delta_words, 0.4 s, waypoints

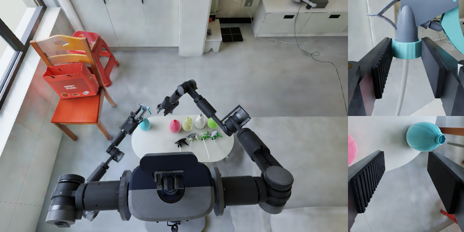R -102 1229 656, -40 92 6, -90 -40 16, 44. L -232 1210 670, 53 6 85, 85 -1 -53, 30. Camera 1497, -1 89 46, 100 1 0

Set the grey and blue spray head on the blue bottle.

R left 10 up 1 near 3 tipaway 1 ccw 2 open 2 L right 0 tipaway 0 close 16
